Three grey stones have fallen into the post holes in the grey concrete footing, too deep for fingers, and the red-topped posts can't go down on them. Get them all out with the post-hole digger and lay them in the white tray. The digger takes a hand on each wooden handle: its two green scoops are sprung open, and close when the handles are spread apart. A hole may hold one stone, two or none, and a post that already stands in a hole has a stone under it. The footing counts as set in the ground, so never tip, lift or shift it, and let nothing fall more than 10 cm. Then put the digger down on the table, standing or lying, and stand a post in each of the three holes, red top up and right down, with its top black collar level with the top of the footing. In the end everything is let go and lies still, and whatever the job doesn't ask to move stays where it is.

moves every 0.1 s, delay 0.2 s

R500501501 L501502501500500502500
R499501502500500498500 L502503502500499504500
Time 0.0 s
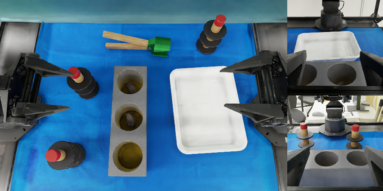C573 R541597282400501503503501600070 L461601282600502495495503400070

R498502503500501496500 L503507504500498509500
R497502505501502494500 L505506506500497512500
R496500507500502492500 L504506508500496515500
R495500509500503491500 L503507510500495518500
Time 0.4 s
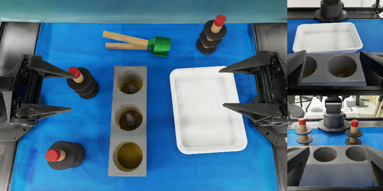C573 R541600283400506504504501600070 L461605282599513495495503400070

R495500511500503489500 L500508511500495520500
R496501513500503488500 L498507511500495520500
R498501514499503487500 L497509514501496520500
R499502514498503487500 L496511519501496521500
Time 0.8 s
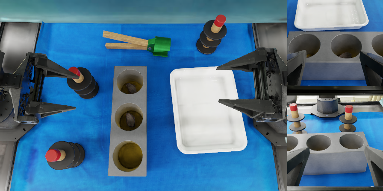C573 R540602287403521509509499600070 L461611284593538499497503400070

R501501513496503487500 L499512528499497519500
R502499511495503488500 L501512535497498518500
R501497507497502492500 L503505529495498510500
R500496508499502493500 L507496530494500503500
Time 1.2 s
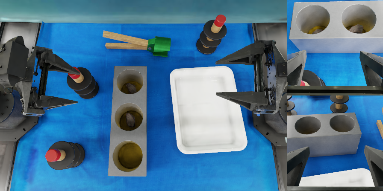C573 R541606291408538512513499599070 L459619292579561501497506400070

R500497510500502493500 L511491532495503498500
R500497512500503493500 L512489537494502496500
R499498516500503492500 L512489539494502492500
R499498518500502492500 L514488539495503488500
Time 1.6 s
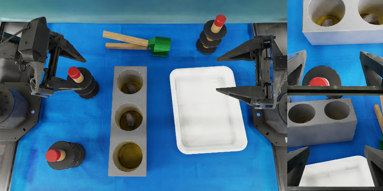C573 R542607295414548514516499599070 L461621303576565495493501400070

R498497519499502492500 L514487540495503486500
R497497521498502493500 L512491541495502485500
R495496522499501494500 L511495542496501485500
R495496525499501495500 L510497543496501485500
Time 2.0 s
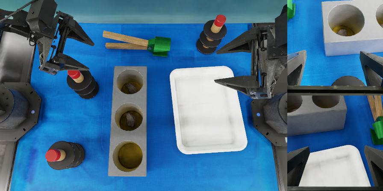C573 R543610301420559516517498598070 L465621316582556487486497401070

R494494527498500496500 L507498544498500484500
R494493529498499498500 L504499543498499482500
R494492529497499499500 L502499542499497482500
R494490531 L501503540499497481500
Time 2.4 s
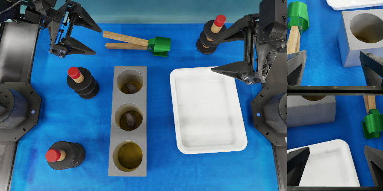C573 R542611310426565514517497599070 L468625329589542483483497401070

R494488534498498502500 L501507539499497480500
R495487528499498504500 L500505531500497483500
R497487526499499505500 L500507524500497484492
R497486522499499505500 L501509519500498485492
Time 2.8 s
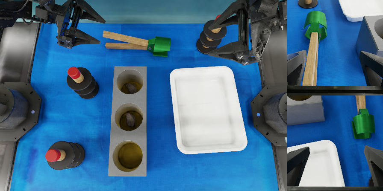C573 R541611322426567511515500599070 L468631341596524485485498401070

R497486521500499505500 L501509517500498486495
R498487516501499505500 L500503513500498489500
R498488512501499505500 L499500511501498491495
R497487510501499504500 L498499509501498492495
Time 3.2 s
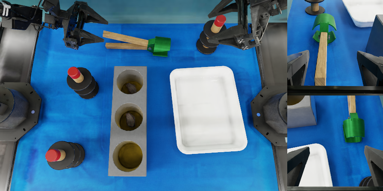C573 R541610329424564510514501599070 L469638345598512485486498401062

R498487509501499504500 L498499509502498492500
R497487508501499504500 L498498509502498493500
R498488507501500504500 L498496508502498494500
R498488506502500503500 L498493507502498494500
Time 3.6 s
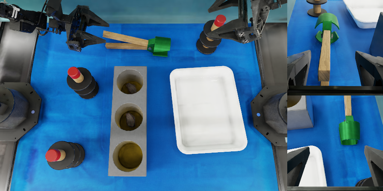C573 R541609332423563509513502599070 L469642346599507486486498401058

R498488506502499503500 L498494506502498495500
R498488507502499504500 L498495506502498495500
R498489506501500504500 L499494506502499495500
R498488504501500503500 L499491505502499496500
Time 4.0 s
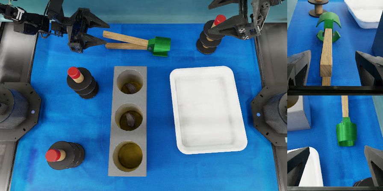C573 R541609334422562509512502599070 L469645347599504487487498401058

R497489501501499503500 L498489505502499496500
R497489501501499503500 L498487505502499497500
R498490500 L498487505502499497500
R498489500 L498488505502499497500
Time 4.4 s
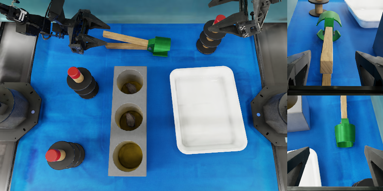C573 R541609335422561509513502599070 L469646347599503487487498401058

R498491500 L499488504502499497500
R499494500 L499490503502499498500
R500496500 L500493502
R500498499 L500496501
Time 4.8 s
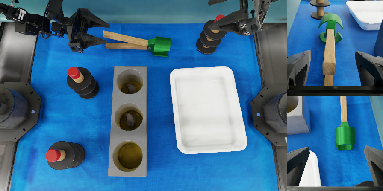C573 R541607335420560509512502599070 L469644348599501488488499401058

hold
hold
hold
hold
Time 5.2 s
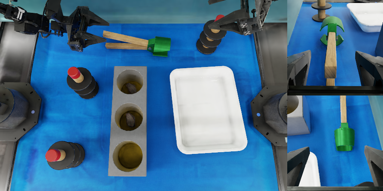C573 R541606335420560509512502599070 L469643348599501488488500401058

hold
L504503500
L507506500
L516514499501500500491
L524522497501501501491
L527525494500501501485
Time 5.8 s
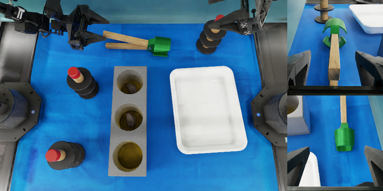C573 R541606335420559509512502599070 L470643350599500490490502401054

L525523494499501501490
L517518496499501502490
L512514496499501502495
L506511497499501501462
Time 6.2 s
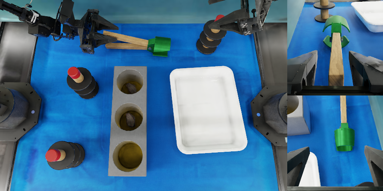C573 R541606335420559509512502599070 L478648349599500489489503401038

L503509497499500501464
L502508496499500501479
L502507496499501501484
L502507496499501501484
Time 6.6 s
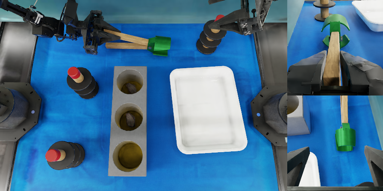C573 R541606335420559509512502599070 L479649349599500490490503401016

L502507495499501501484
L502504495499501502490
L503500495499501504490
L505487494499501509490
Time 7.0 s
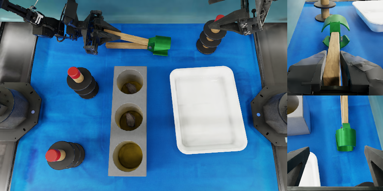C573 R541606335420559509512502599070 L479649349599499490490503401016

L507474492500501513490
L509463491501500517490
L510456491502500519490
L510458492503499521490
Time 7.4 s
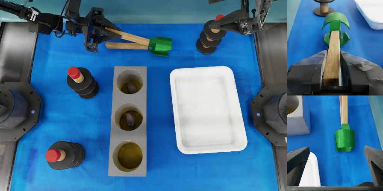C573 R541606335420559509512502599070 L481644348598514489489499401016

L511459495505499521490
L512460497506500520490
L511462499506500520490
L511464499506499519490
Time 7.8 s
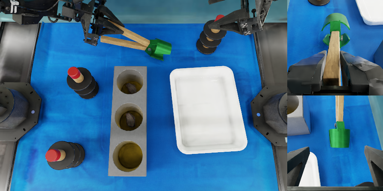C573 R541606335420559509512502599070 L485634345591541489490495401016

L511465499507499520490
L512468499507500520490
L512469500507500519490
L512471500507500519490
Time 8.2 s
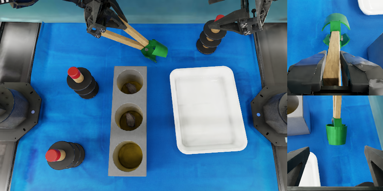C573 R541606335420559509512502599070 L488628343578562490492493401016

L512476501506500520490
L512483501505500520490
L512486501505500520490
L512488501504499520490
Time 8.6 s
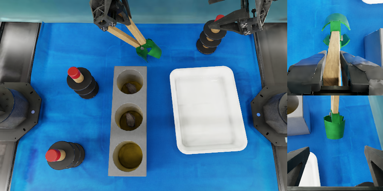C573 R541606335420559509512501599070 L491621341556582492493495400016

L513490500504499520490
L513494499504499520490
L512496499504499519490
L512500499504499518490
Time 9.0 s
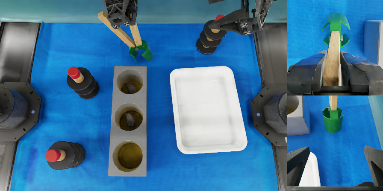C573 R541606335420559509512501599070 L494621340534594493494495400016

L511500501503498516490
L509498501503498511490
L506497502503498506490
L504497503503499503490
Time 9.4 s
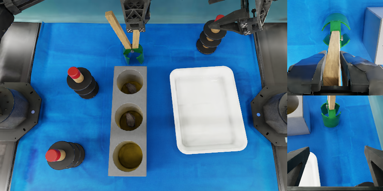C573 R541606335420559509512501599070 L497625338509599495495495400016

L504498503503499502490
L504497504503498501490
L504496503
L502498504
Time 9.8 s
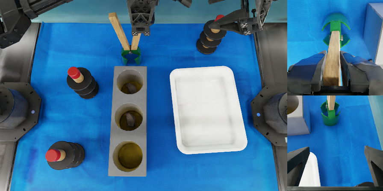C573 R541606335420559509512501599070 L498627338503600496495496400016

L502497504
L501497504
L501497504
L501497504
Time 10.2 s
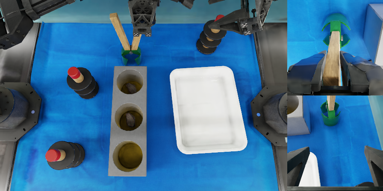C573 R541606335420559509512501599070 L498627338503600496496496400016

L501497504
L501497504
L500497503
L500497502
L500497501
L499497501
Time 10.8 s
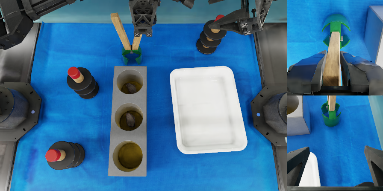C573 R541606335420559509512501599070 L499627338504600497496497400016

L500497500
L499497500
L499497500
hold
L499497500
L499497500
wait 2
L500499501
L499500500
L499500500500500500523
L500501500499500500523
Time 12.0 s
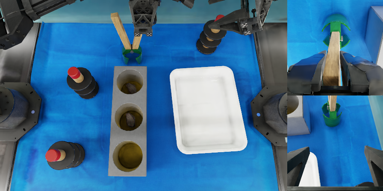C573 R541606335420559509512501599070 L499627338504600498496498400016

L500500501500500500518
hold
hold
hold
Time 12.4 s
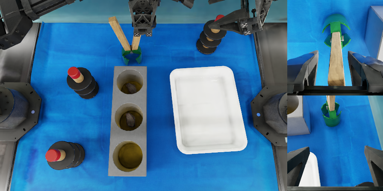C573 R541606335420559509512501599070 L499627338504600498496498400037

hold
R494500501500499498500 L498499500499501498500
R489499503499498497500 L497497500498502495500
R474500504498496494500 L493492499497503490507
R464500505498495492500 L491490499496504486507
R467501503499495493500 L492492499497503487500
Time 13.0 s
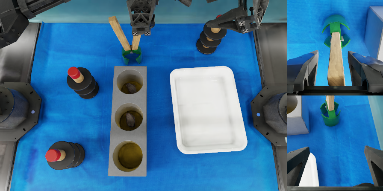C573 R538606336422562507511502599070 L498626338509599496495496400040

R466501502500495493500 L491493498497502487506
R463503503499496492500 L489495496497502486506
R460503502500495492500 L489492495498501485500
R459504499501495493500 L487494497499499485506
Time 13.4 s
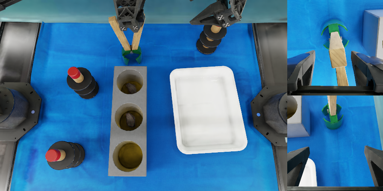C573 R526607338428570502506503600070 L494622338526596492490494401049

R459505498502496493500 L485495496499499485505
R461505497502497494500 L485497496499499485500
R462507495502497495493 L484498497500497484505
R466508496502498496493 L483499498501495485505
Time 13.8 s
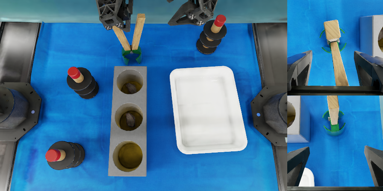C573 R512610338435576499502503600070 L489618337544590492490496401054

R471507497502499497495 L484501498501495487500
R477507497502499499487 L489505498500496491489
R482506498501500500487 L493509499500497494489
R486505498501500501493 L496512499499497496493
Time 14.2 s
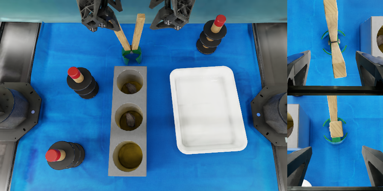C573 R502614337439579499500501600059 L483615337559581497495500400054

R489502499 L497511500499498497500
R490501498501500501490 L500511500499499499490
R491499498501500502490 L502512500499500500490
R492500498501500502494 L503512500499500500494
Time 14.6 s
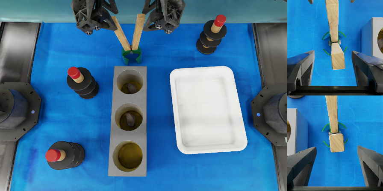C573 R498617338440580499500501600050 L482616337563578499498501400046

R493500498 L503511499
R493499497 L503511498
R494499497 L503509499
R495497497 L503509499
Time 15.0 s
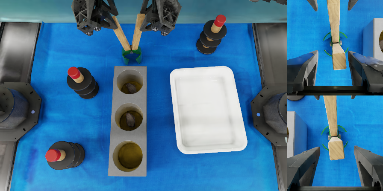C573 R496619338439579500501501600043 L482616337564577500499501400038

R496495497 L503509499
R497493498 L503509499
R498493498 L502509499
R498494498 L502508499
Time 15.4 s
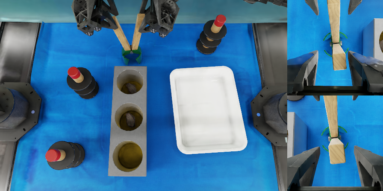C573 R495620337439580499501501600043 L482616337564577500499502400038

R498495498 L502507499
R499495499 L501505499
R500495500 L500502499
R500496499
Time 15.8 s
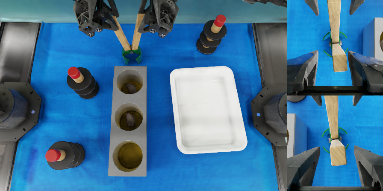C573 R495620337439579500500501600043 L482618337563578499499500400038

R501496500
R501496500
R500497500
R500497499
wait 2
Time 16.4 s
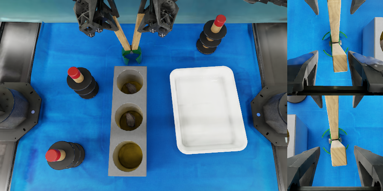C573 R495619337439579500500501600043 L482619337563578499499500400038

hold
hold
hold
R500500500500500499460 L500500500500500500462
R500500500500500499460 L500500500500500500462
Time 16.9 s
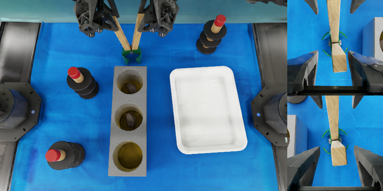C573 R495619337438579500500500600043 L482619337563578499498500400038

R500501501500500500472 L500500500500500500476
R500501500499500500485 L500500501500499500485
R500502500499500500485 L500500501500499500485
R500501500499500500485 L500501501500500500485
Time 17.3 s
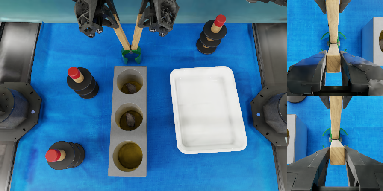C573 R495618337439579500500500600016 L482619337563578499498500400016

R500497500 L499495501
R500493500500501501490 L499491501
R501479499500501502490 L498477499500501499490
R503467499501501503490 L497464499500501497490
R505448497501501505490 L495445498501501495490
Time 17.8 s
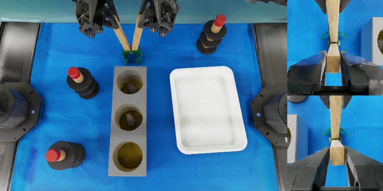C573 R495618336439579499500502600016 L482618336562578497498499400016

R507436496502501506490 L493433497502500493490
R509433491502501507490 L491429491502500493490
R510435486502500507490 L491431486502500492490
R510446474502500507490 L491443474502500493490
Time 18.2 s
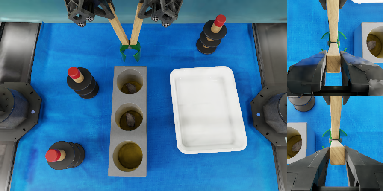C573 R496601334435576499501502600016 L481601334565576496496498400016

R509456463502500506490 L492454464502499493490
R506473456501500505490 L494471457501500494490
R506487455501500504490 L496483457501500495490
R505497457 L496494459501500497490
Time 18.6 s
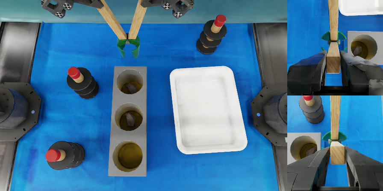C573 R499584323429571501501501600016 L478585323571570497497499400016

R503502470 L498497472
R503504471500500501490 L497498472501500498490
R503505468 L497499469501500497490
R504505461501500502490 L496499462501500497490
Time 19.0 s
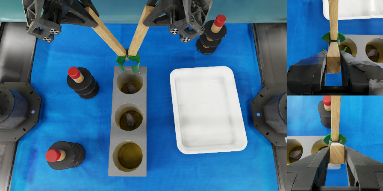C573 R499583312427569500501501600016 L478584312573569497497499400016

R503506469 L498499470
R503506469 L497500470501500498490
R503508467501500500490 L498501467501500497490
R503507461501500501490 L497501462
